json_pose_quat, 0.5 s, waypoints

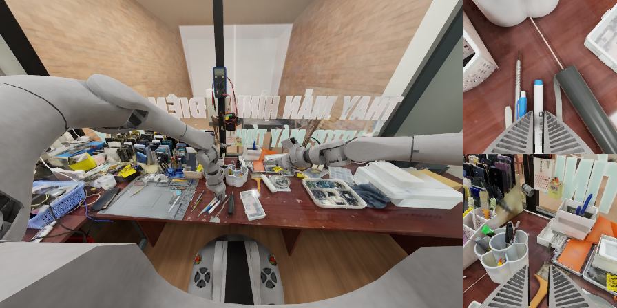R 381 -183 207, 69 42 -58, 52 -85 0, 25. L 276 88 16, 15 -10 -98, -59 -81 0, 11. Base. Camera -235 25 618, 86 0 -50, 0 -100 0
{"right": {"position": [0.381, -0.183, 0.207], "rotation": [0.122, -0.857, -0.241, -0.439], "gripper": 0.025}, "left": {"position": [0.276, 0.088, 0.016], "rotation": [0.025, 0.947, -0.307, 0.085], "gripper": 0.011}, "base": [0.000, 0.000, 0.000]}

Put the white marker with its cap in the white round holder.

{"right": {"position": [0.382, -0.183, 0.207], "gripper": 0.026}, "left": {"position": [0.273, 0.089, 0.024], "rotation": [0.025, 0.948, -0.307, 0.084], "gripper": 0.005}}
